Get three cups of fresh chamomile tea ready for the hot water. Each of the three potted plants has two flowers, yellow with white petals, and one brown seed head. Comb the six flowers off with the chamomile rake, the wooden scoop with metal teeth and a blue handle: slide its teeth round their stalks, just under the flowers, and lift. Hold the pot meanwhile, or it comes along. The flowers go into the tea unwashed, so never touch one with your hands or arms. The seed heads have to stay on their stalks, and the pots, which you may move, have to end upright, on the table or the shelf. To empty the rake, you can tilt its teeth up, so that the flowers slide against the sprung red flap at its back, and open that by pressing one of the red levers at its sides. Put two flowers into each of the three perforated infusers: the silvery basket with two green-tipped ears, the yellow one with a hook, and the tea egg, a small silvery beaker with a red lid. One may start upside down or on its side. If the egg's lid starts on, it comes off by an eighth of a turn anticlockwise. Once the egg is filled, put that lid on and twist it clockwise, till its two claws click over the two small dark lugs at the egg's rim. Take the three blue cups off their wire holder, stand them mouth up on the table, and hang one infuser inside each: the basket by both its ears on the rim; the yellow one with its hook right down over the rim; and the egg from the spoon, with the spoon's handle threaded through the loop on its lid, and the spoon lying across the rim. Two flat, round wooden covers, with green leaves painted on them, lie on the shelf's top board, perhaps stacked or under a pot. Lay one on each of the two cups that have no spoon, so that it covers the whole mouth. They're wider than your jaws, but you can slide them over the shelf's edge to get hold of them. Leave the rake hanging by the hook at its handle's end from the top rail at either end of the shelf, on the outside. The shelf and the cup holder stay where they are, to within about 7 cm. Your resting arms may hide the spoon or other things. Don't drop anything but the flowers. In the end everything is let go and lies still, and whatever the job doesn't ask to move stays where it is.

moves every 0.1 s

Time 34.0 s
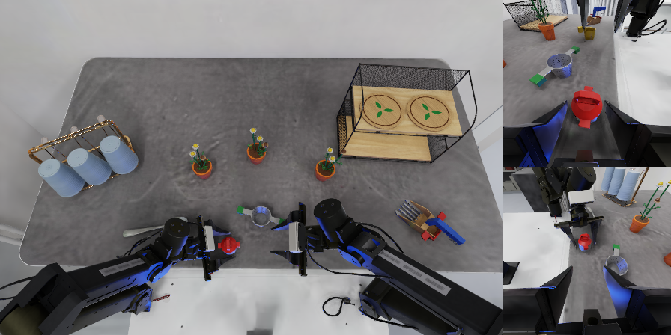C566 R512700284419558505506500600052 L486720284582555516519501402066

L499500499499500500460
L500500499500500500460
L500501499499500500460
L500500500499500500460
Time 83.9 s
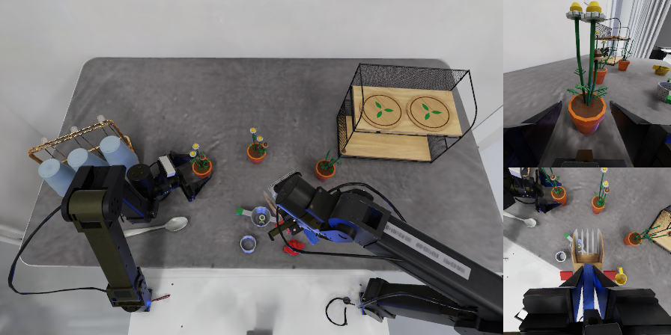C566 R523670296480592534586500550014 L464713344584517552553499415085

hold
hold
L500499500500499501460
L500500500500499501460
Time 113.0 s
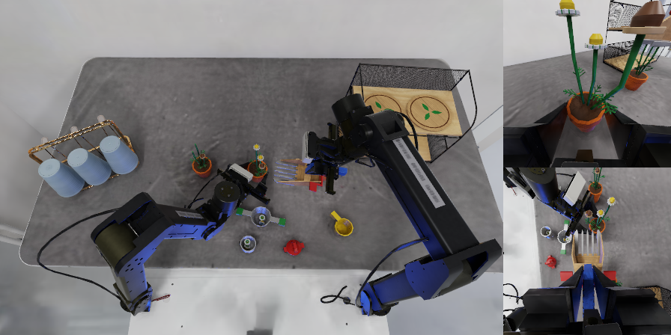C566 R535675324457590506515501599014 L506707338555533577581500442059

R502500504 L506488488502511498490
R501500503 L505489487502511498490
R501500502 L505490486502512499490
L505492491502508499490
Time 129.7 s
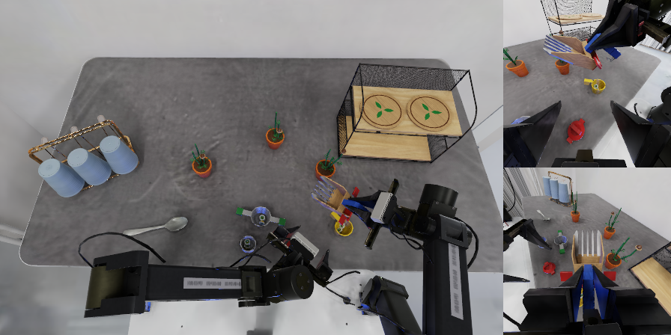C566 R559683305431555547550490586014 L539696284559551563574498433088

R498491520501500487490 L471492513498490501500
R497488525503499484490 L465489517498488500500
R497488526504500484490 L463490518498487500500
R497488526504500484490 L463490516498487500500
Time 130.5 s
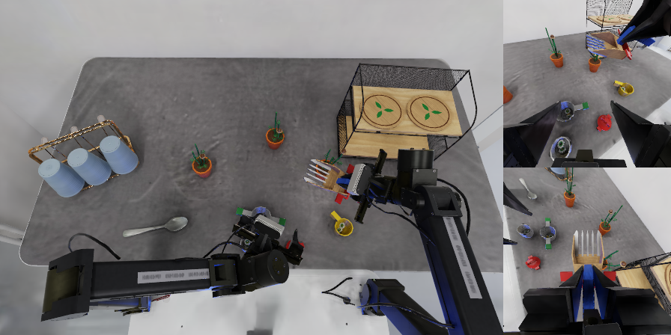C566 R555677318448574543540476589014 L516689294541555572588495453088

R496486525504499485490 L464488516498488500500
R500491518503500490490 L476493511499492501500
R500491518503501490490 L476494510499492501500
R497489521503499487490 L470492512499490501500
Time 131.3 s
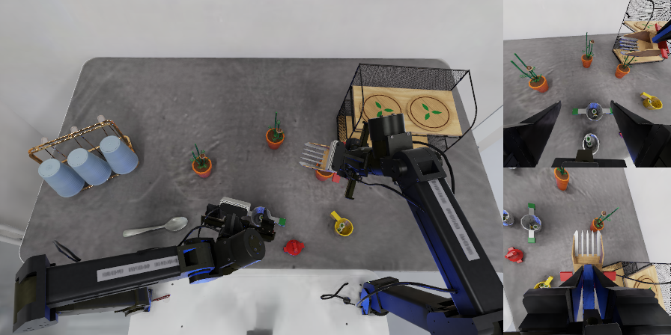C566 R551671329468585542527466590014 L496684304524559577597494475088

R496486526504498485490 L463489516498488500500
R499490518504499490490 L477494509499492501500
R500492518504499490490 L477495509499493501500
R499489522504499487490 L471495512498490500500
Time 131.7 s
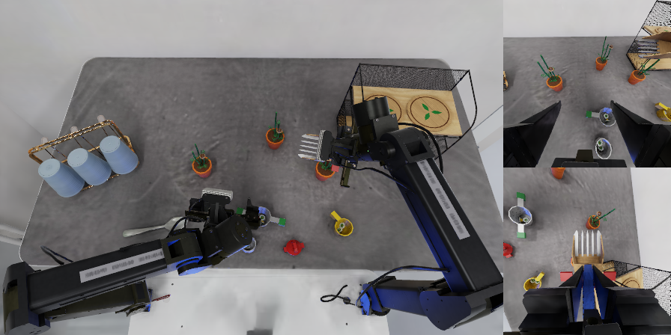C566 R549668335479588543520461590014 L486681309514560578599495486088

R497487527504498485490 L463494516498488500500
R499491518503499489490 L477497509498493500500
R501492518503499489490 L477497508498493500500
R501490522503499487490 L471499511498491501500
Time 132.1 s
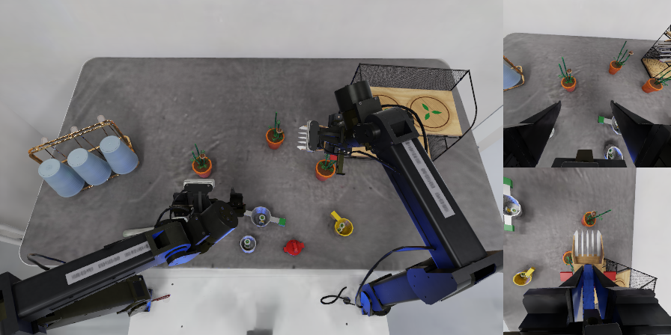C566 R548665342490590543511458590014 L475680313505563578600494498088

R500490528504498485490 L463498515498488501500
R501494518503499489490 L477499508498493501500
R503495519503499489490 L477500508498493501500
R504493524503498487490 L471501511498491501500
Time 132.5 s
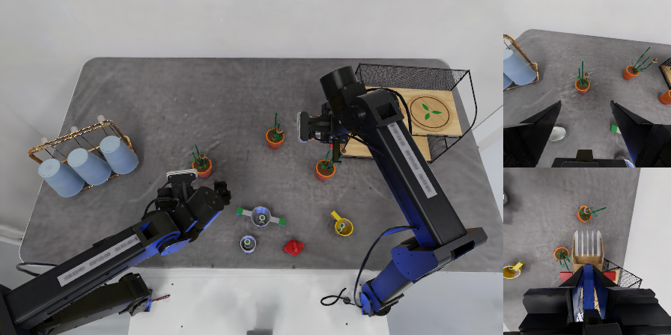C566 R547663347499590543504457590014 L467681317497564576599495509088

R506494531504498485490 L463501515498489501500
R505497520503499489490 L477501508498494501500
R510500522503499489490 L478501508498494500500
R514500529503498487490 L472501511498491500500
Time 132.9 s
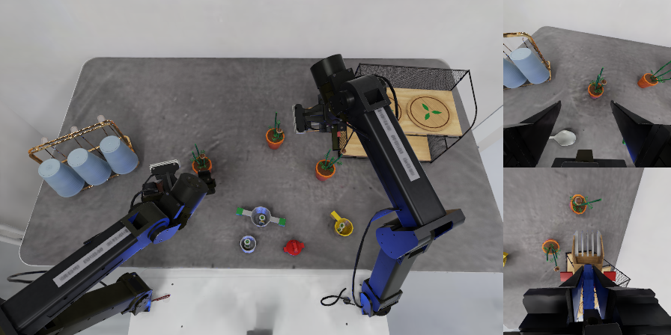C566 R548662356511589545494456589014 L454681323486567573597495522088

R517503536503498484490 L464501515498489501500
R514503524502499488490 L479500509499494501500
R508500512502500494490 L480499510499494500500
R503496506503500498490 L473499513499491500500
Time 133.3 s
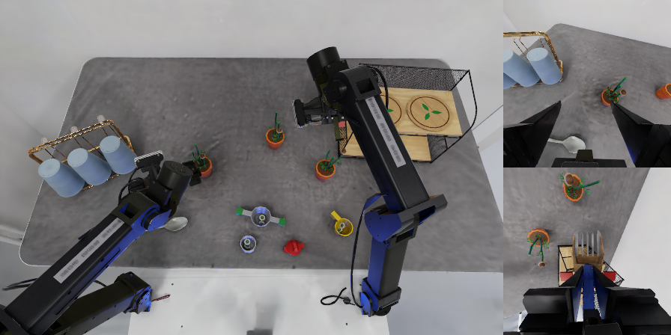C566 R551664362519587545487457589014 L443683327477569569594498534088

R502497506503500498490 L465499516499489500500
R502498506503500498490 L479498510500494500500
R502497506503501498490 L480497511500494500500
R502497505 L474498514499491500500
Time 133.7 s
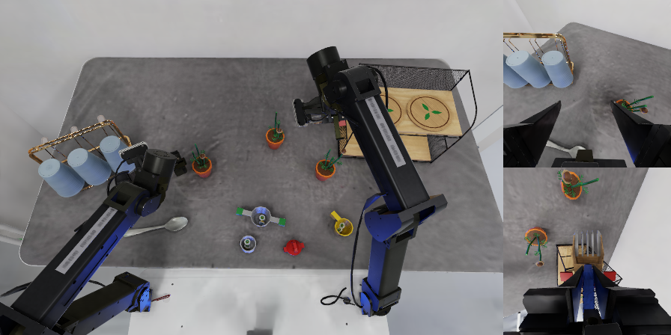C566 R552663363520586546486456589014 L433684331469570564590499544088

R501498503 L465498517499488500500
L479498511500493500500
L479498511500494500500
L473498514499492500500
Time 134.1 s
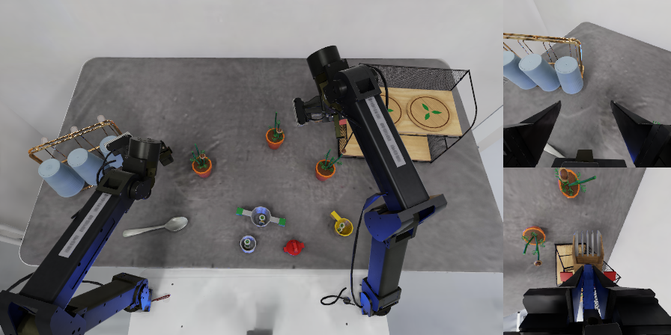C566 R552663363521586547486455588014 L424684335463572559585500553088

L468498515499490501500
L479498511500493501500
L484498509500495500500
L484497509500495500500
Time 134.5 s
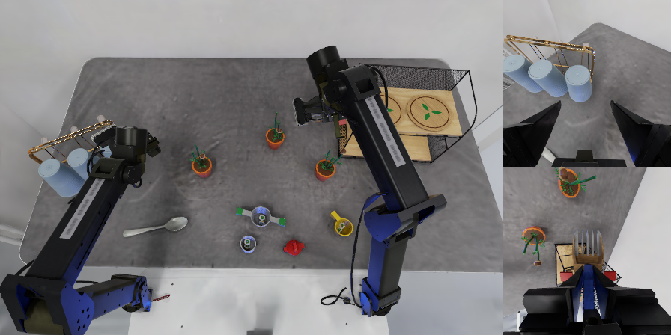C566 R552663363521586547486455588014 L414685340456573553578502562088

L483497508500495501500
L487498507500496501500
L489497506500496500500
L491497505501497500500
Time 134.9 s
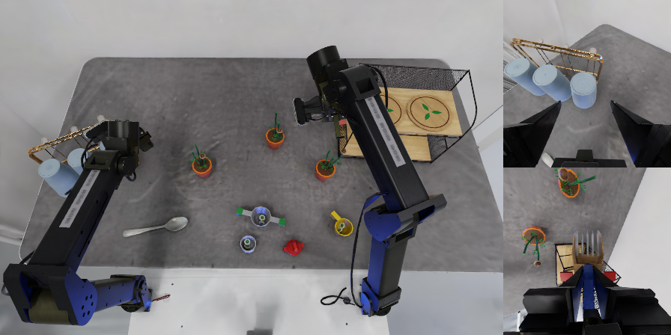C566 R552663363521586547487455588014 L409685342453573550575503566088

L492498504500497500500
L493498504
L493498504500497500500
L493498504
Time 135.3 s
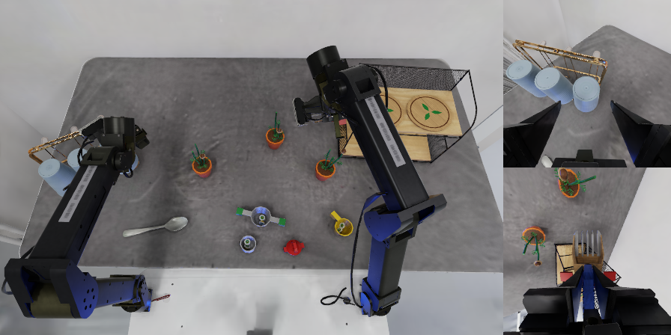C566 R552663363521586547487455588014 L406685344452573548573503569088

L496498502
L498498501
L500497501
L500497501
L500498501
L500498500
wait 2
R504503502
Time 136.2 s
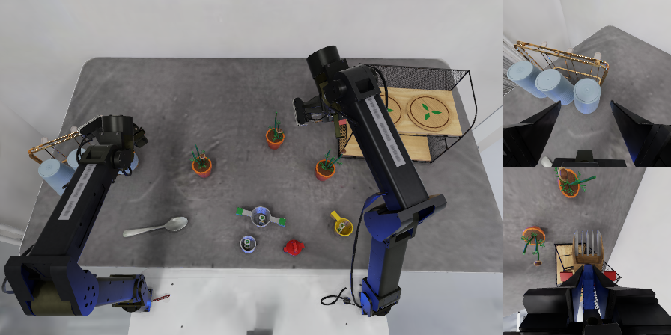C566 R552663363521586547487455588014 L405685344452573548572503569088

R508505504
R511507506499499500490
R511505506
R509505505
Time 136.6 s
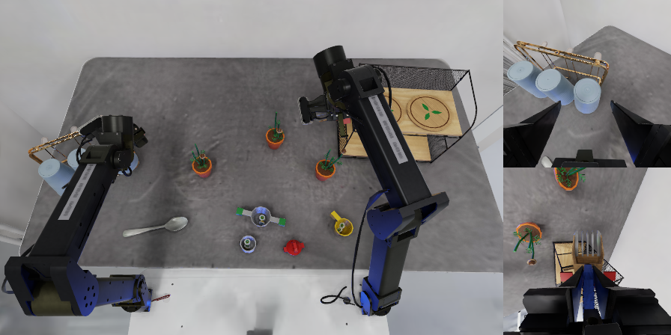C566 R556666366522586546487455589014 L405685344452573548572503569088

R509506505
R508506505500497501490
R507505505
R503503503
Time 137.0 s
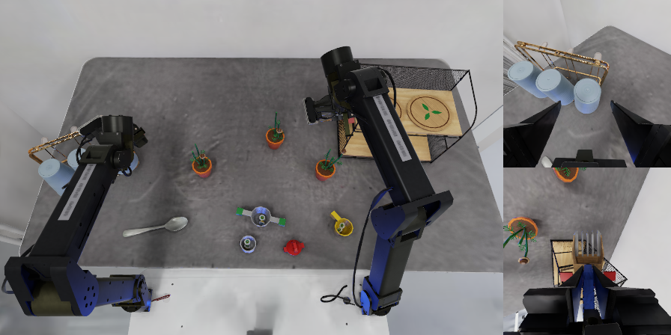C566 R559669368521586546486456588014 L405685344451573548572503569088

R501503502499499501490
R501504502
R502505502
R499506502
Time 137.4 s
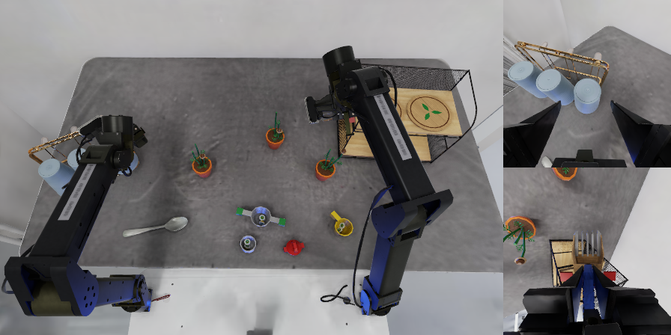C566 R560669368521586546486456589014 L405685344451573548572503569088

R496508503
R496507502
R497505501
R498503500
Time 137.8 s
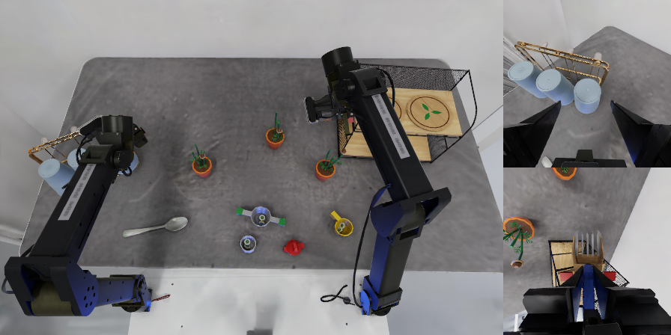C566 R560671369521586546486456589014 L405685344451573548572503569088

R499502500
R499502500
R498502499
R498502499
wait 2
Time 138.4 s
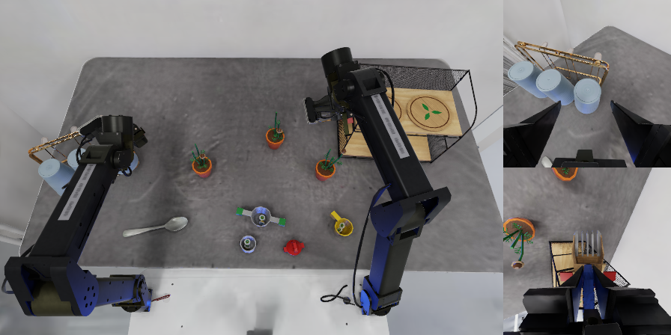C566 R560671369520587546486456589014 L405685344451573548572503569088

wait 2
R498501502
R496502504
R497502504
R497501503
R496502504
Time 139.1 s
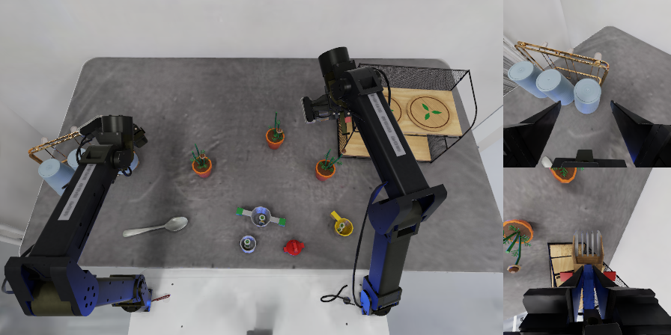C566 R558672371520587546486456589014 L405685344451573548572503569088

R496502504
R495503503
R495503502
R495504503
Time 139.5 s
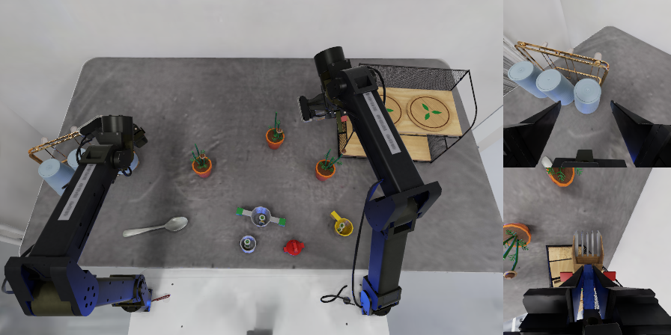C566 R556673372520587546485456589014 L405685344451573548572503569088

R496503503
R495504503
R495503502
R495503501
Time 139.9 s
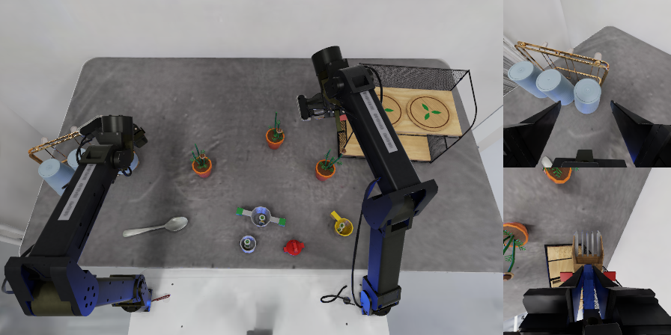C566 R557674373522586546486456589014 L405685344451573548572503569088

R495503500
R495503500
R495503500
R495503500
R495503500
R500500500500500500490
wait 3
R502503500500500495490 L493510509
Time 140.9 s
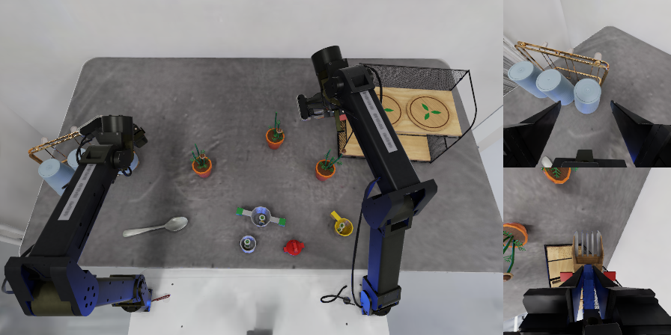C566 R557674373523586546486456589014 L405685344451573547572503569088

R504504500499500492490 L486518516
R504504500499500492490 L488516514
R505504499499500491490 L492512512
R506505499499499490490 L493511512
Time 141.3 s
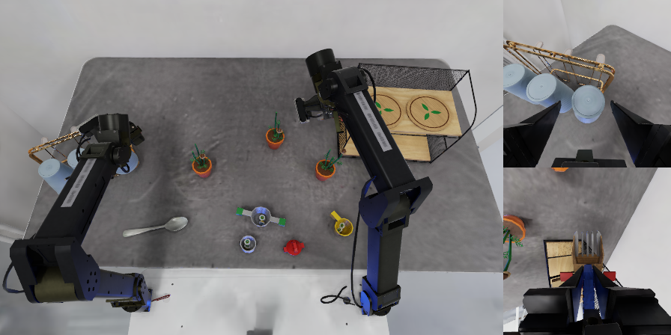C566 R558675373531583546482458589014 L400690348450573547571504570088

R505504499499499492533 L495509509500501499460
R503502499500500496533 L499505505500501499460
R503500500500500498525 L501502502501501499460
R506497500501501497506 L501501502501500499460
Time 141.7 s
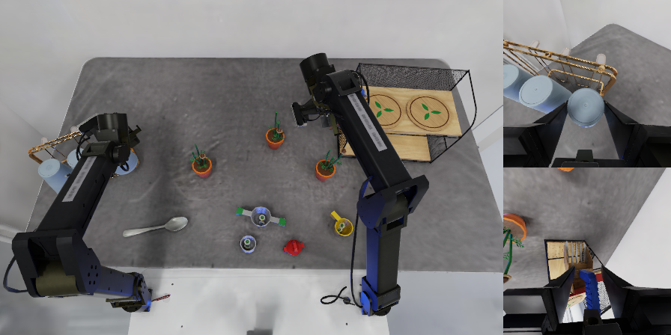C566 R556677373532583545479460589045 L399692350451573547572503570061

R507496500501501497500 L501501502500500499460
R508496500501502497500 L501501501500500500460
R506496500
R502492496
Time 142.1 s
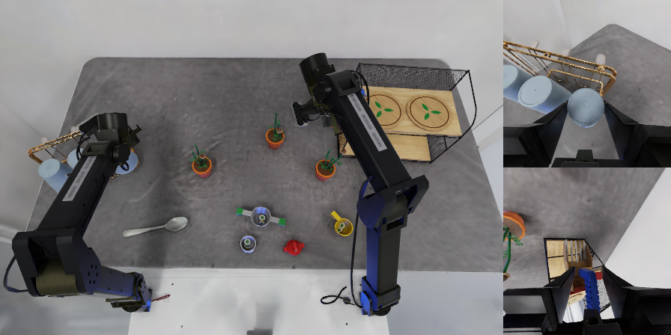C566 R557677373534582546479459589045 L399692350451573547572503570061

R499489493
R498489491
R498492494
R498492495
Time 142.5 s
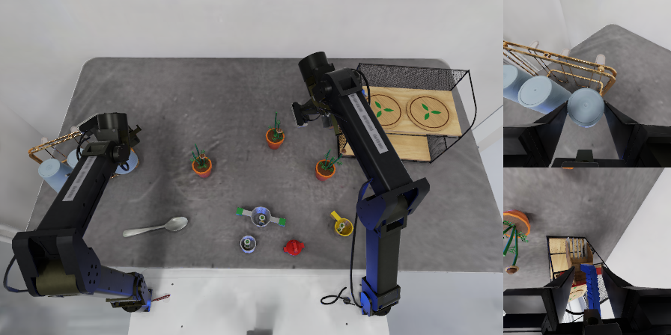C566 R556673371534582545479460589045 L399692350451573547572503570061

R499492495
R499492494
R499491495
R499491495
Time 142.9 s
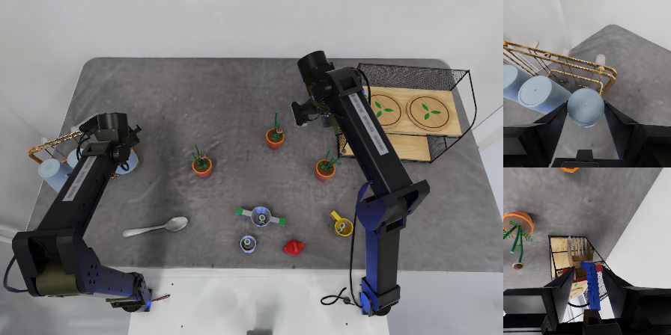C566 R556671370535582545479460589045 L399692350451573547572503570061

R500493495
R500497497
R500497498
R501497499
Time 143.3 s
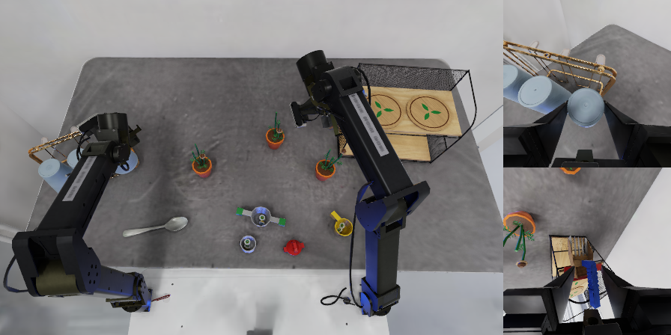C566 R555670369535582545479460589045 L399692350451573547571503570061

R502498499
R501498499
R501498499
R501498500
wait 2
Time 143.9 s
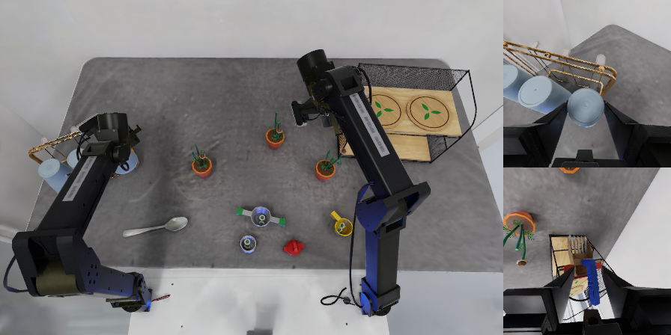C566 R555669369535582546479459589045 L399692350451573547571503570061

hold
hold
R495500496499501506495 L501486499
R490500493499503511495 L502471497
R487499492499504514500 L502462498
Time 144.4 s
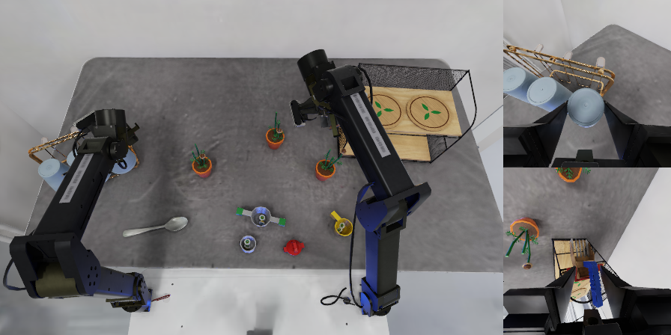C566 R554670367530585544485459590041 L400686349451574546571504570061

R487497491499504515500 L502459498
R486497490499504515500 L502461496
R486498491499504515500 L502463495
R486499491498504515500 L504462496501501498490
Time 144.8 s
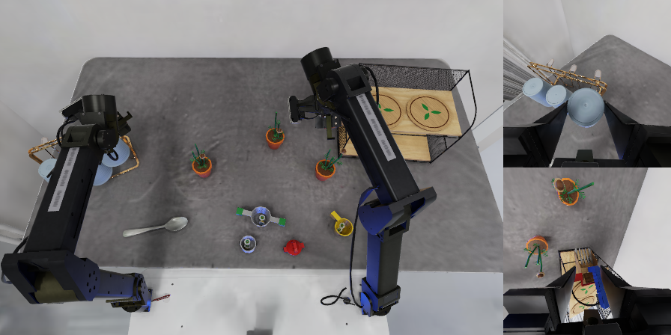C566 R549668364517589542497457590041 L400672348451574546571504570061

R485500490498504516500 L506461496500501497490
R487499491498504515500 L508466497500501496490
R485497491499505517500 L518482498497501490490
R482497490499506520500 L528493499495502483490
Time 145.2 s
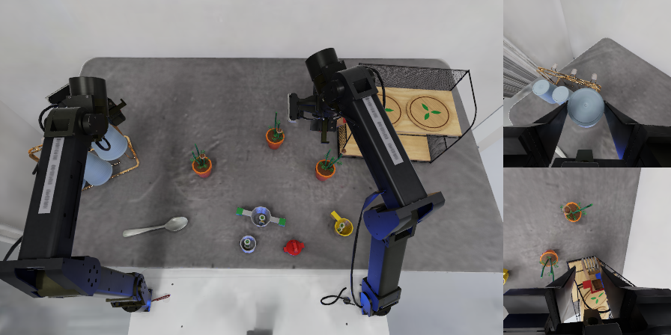C566 R545668361505592540508460591041 L403661347454576546572501570061

R480497489499507522500 L534498499495502479490
R479496490499507523500 L534498498495501478490
R479495490499507523500 L534498498495501478490
R479495490499506523500 L534499499495501478490
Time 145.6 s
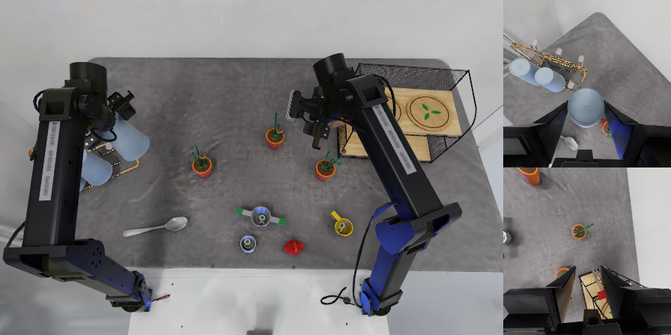C566 R537667355482591538528468590041 L416661347479589539571486569061

R479494490499506522500 L535499499495502479490
R479494491499507522500 L535498499495502479490
R479494491500507523500 L536498499495502478490
R479493491500507523500 L535498499495502478490
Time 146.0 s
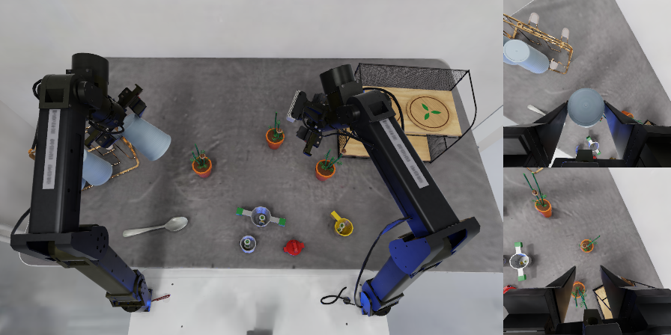C566 R531667350463584539543479588041 L428661347503594533567473570061

R478491491500506523500 L535498499495502478490
R479491492500506523500 L535497499495502478490
R478491491500506523500 L536497499495502478490
R478491491500506523500 L536497499495502478490
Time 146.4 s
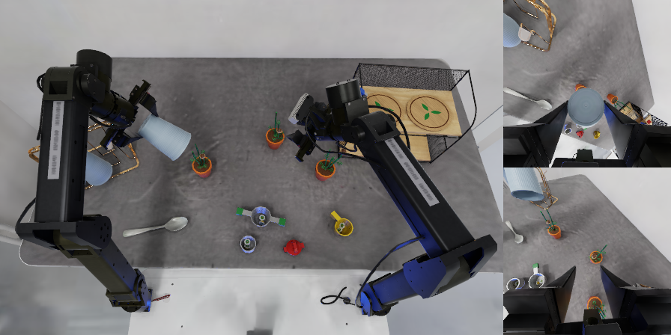C566 R525666346446573542555493583041 L439661347528593526559463571061

R479490491500506523500 L536496499495502478490
R478489491500506523500 L536496499495501478490
R479489491501506523500 L536495499495501477490
R479488491501506523500 L536495501495502477490
